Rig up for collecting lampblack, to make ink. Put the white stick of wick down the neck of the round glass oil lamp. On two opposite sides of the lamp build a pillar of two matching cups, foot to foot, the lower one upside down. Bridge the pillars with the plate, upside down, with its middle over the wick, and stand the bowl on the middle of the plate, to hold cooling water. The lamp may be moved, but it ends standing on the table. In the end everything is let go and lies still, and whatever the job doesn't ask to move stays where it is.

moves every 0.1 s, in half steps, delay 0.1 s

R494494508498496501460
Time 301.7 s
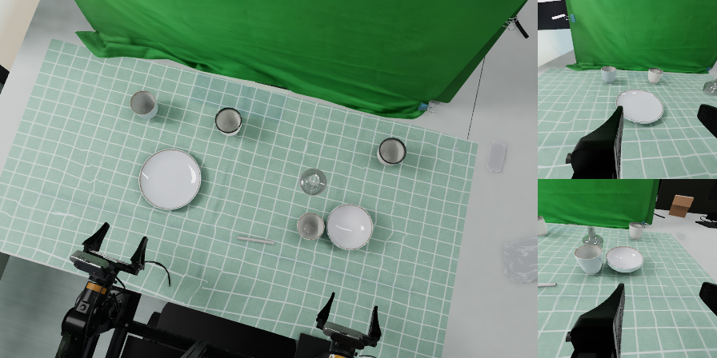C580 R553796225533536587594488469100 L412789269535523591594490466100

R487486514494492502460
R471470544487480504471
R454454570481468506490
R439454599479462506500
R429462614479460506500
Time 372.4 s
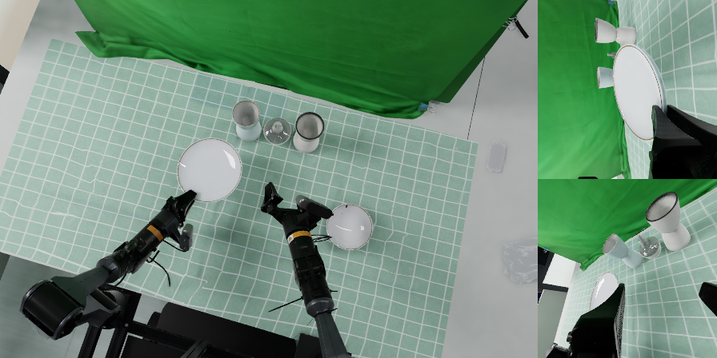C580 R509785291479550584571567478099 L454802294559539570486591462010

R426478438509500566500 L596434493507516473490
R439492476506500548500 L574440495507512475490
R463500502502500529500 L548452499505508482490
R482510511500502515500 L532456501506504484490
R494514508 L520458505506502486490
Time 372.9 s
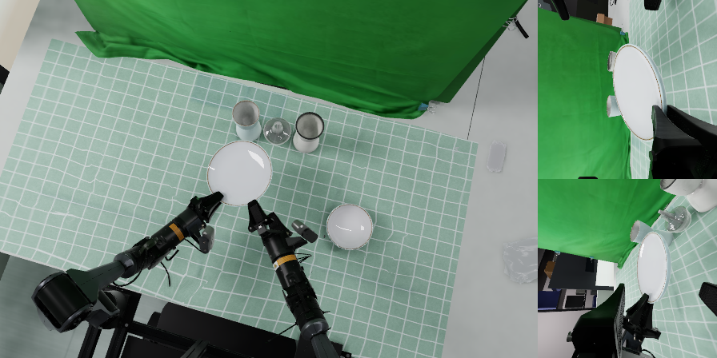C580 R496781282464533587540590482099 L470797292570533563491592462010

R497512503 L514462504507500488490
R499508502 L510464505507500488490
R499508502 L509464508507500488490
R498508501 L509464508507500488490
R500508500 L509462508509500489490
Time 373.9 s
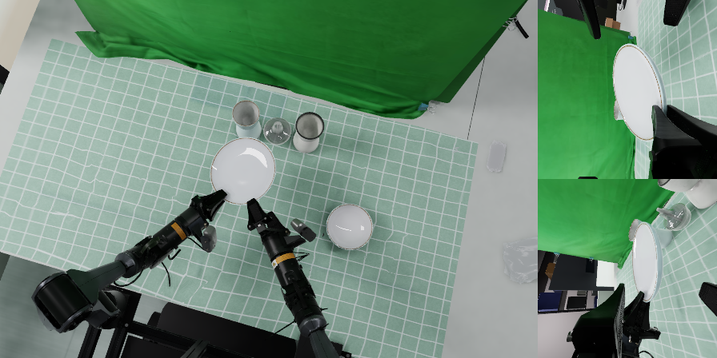C580 R496782282464534587539590481099 L472793292572527564496593465010

hold
hold
hold
hold
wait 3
R492508521498500499460
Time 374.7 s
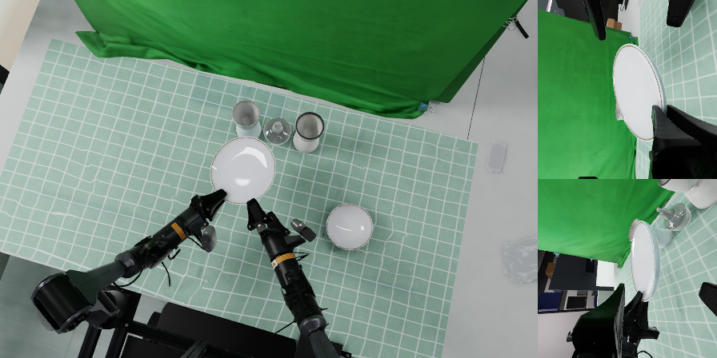C580 R496782282464534587539590481099 L472792292572526564497594465010

R483516542498500499460
R473520566496502501460
R468522578497502503476
R470516569499502502489
R476512555
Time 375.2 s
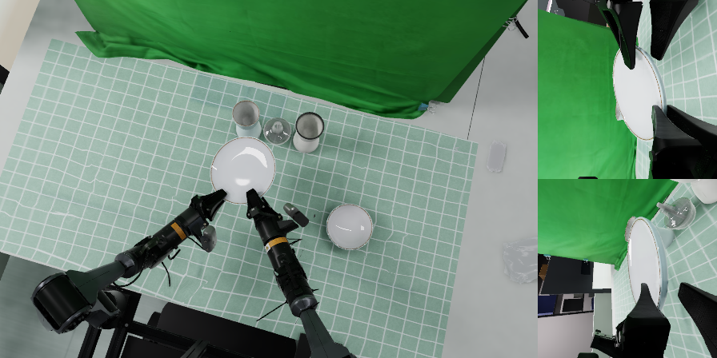C580 R492787291465536586539589478043 L472792292572526564497594465010

R484506540
R488502531
R493496519
R497494511
R498492507
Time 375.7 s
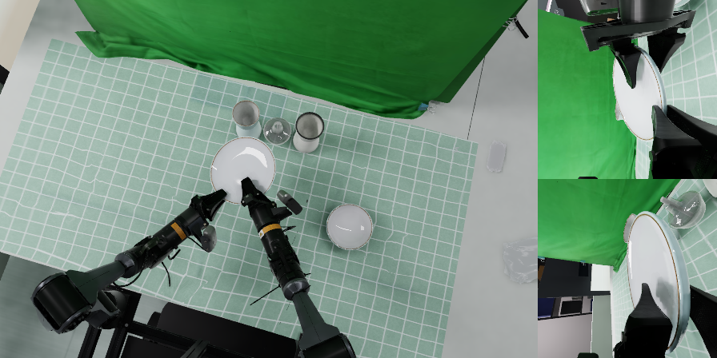C580 R489791299465537586539589477041 L472792292572527564496594465010

R499492504
R499490504
R499490504
R499492502
R501496502
hold
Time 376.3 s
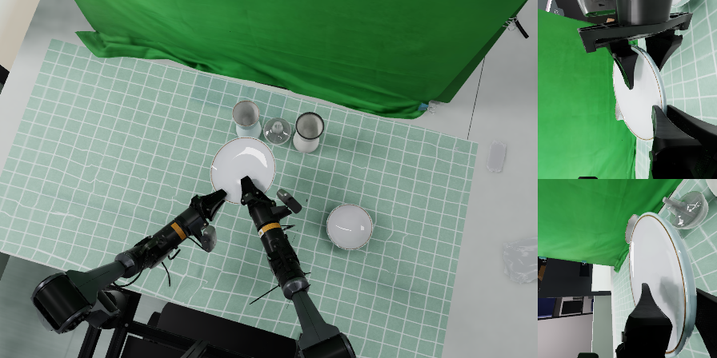C580 R488790300465537586539589478041 L472792292572527564496594465010

hold
R500498500498500501460
R500498500498500501460
R500500500498500501475
R499500498498500501490
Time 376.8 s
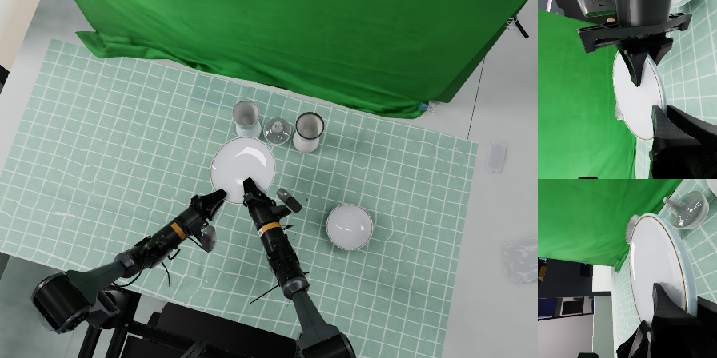C580 R488790300465537586538590478011 L472792292572527564496594465010

R499500498498500501490
R499500498498500501490
hold
hold
hold
hold
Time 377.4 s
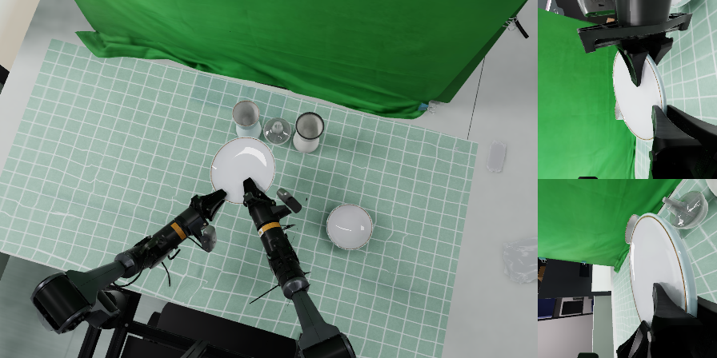C580 R488790300465537586538589477011 L472792292572527564497593465010

L500502500501500502526
R500500500 L498504501501500502526
R500500500 L498508499498500501519
R497490503506498498490 L498518499495500504500
R497490503508498498490 L492516494493500504500
R499490504508498498490 L488512489493500504500
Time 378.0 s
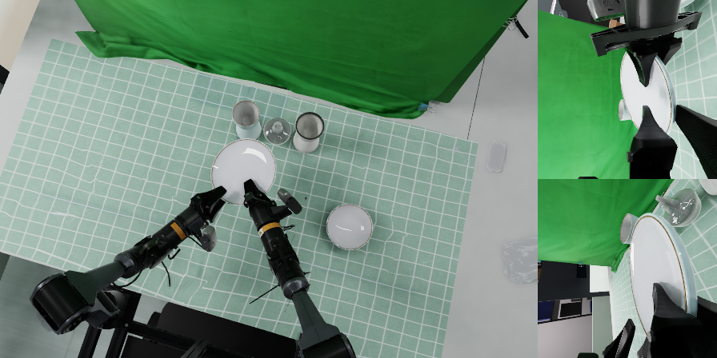C580 R489791300466540585538589474011 L473790293573524564497594467036

R503480510513496494490 L467506472492500502500
R506472515517496487490 L446504457488498501500
R513446523533492470490 L430498460472494489500
R521418538548490457490 L424500468454490478500
R526400547558492450490 L425510480442486473500
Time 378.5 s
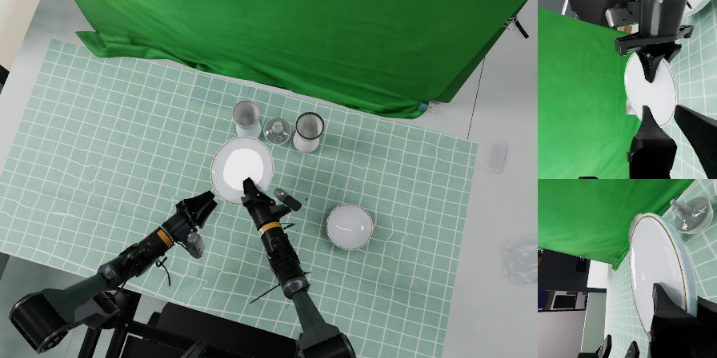C580 R489788301465535587550585486011 L465782288574519565506594465036

R527392550562494447490 L430518487438484474500
R524404547560496441490 L428524496439480476500
R525420545556498440490 L425528501439476476500
R525436545551500437490 L421532506441468477500
R527446542548502436490 L415534510443464477500
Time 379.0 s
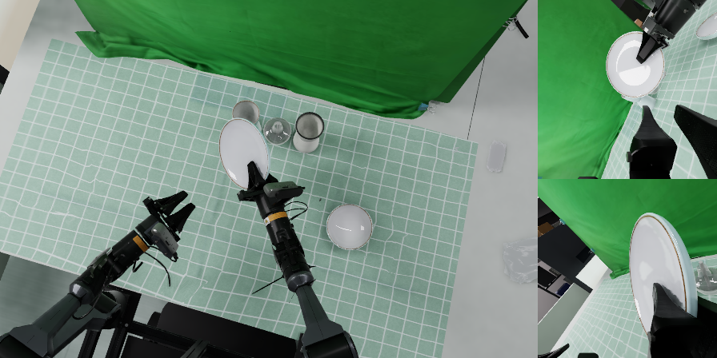C580 R492774309467516593581555520011 L451775287572521567533574442036

R526450540548506434490 L414536512448462480500
R526452540548506434490 L416536512453460480500
R528454540548508434490 L436538508464468490500
R530456539546510435490 L452540506472474496500
R531458537546514435490 L468540505479484500500
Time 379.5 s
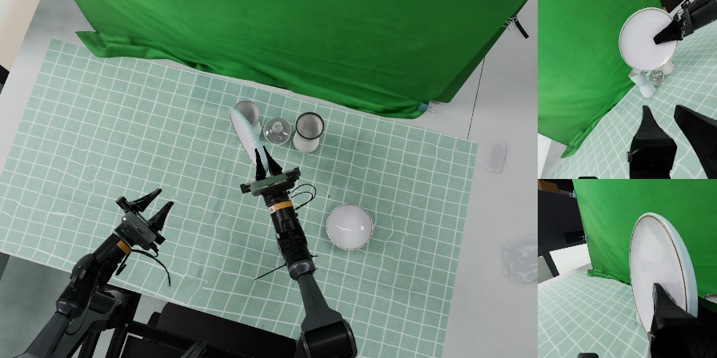C580 R496770317470504595596500530011 L439774289561525575557552436036

R531462535543514433490 L476540505484488503500
R533464534543516433490 L482540503485490504500
R535466536541518434490 L484538503487492504500
R535470536539520434490 L484538503487492504500
R535472534539522434490 L484538503487492504500
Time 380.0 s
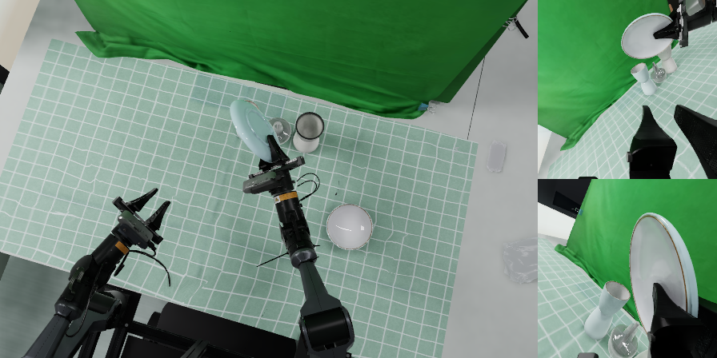C580 R500768323474493596581444518011 L437774289559526576559550437036

R535476534537524433490 L486532502489494505500
R535482534537524433490 L490522503492494502500
R535492536534526432490 L494514502494498502500
R533502536532526432490 L498506501
R531520535529526435490
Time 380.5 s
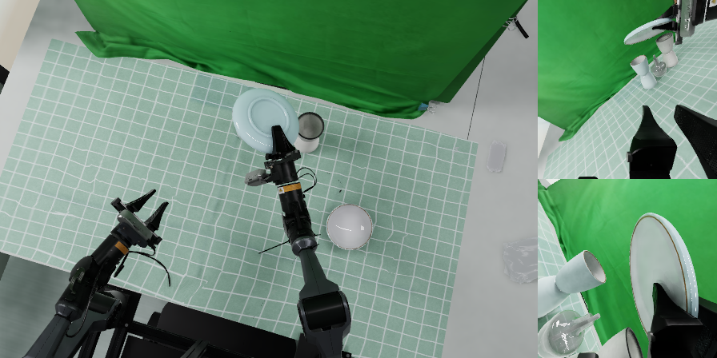C580 R504770329478485596546411497011 L435778289557530577561548437036

R529532535527526436490
R524532526521518458490
R521528517515512479490
R517508508512506497490
R514490504509504504490
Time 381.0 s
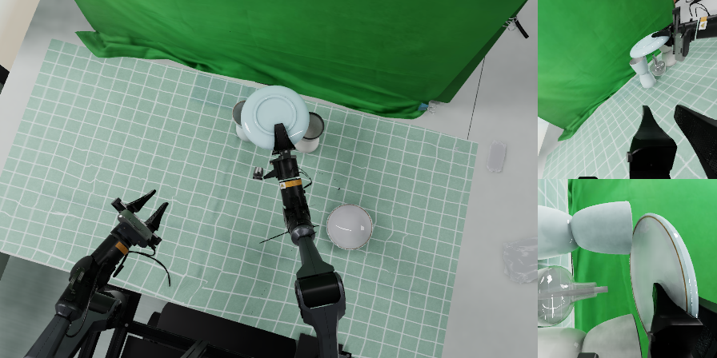C580 R506783335481483597503401483011 L435778289557531576560548436036

R511476503510504507490
R511472503510504507490
R511472503509502508490
R511472503509502508490
R511472503507502508490
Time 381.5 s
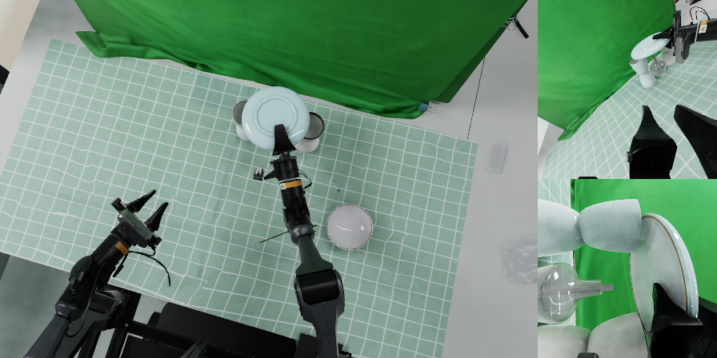C580 R507785335481482597501402482011 L435778289557531576560548436036

R511472503507502508490
R511476503506502507490
R509480502506502505490
R506486500
R504492501
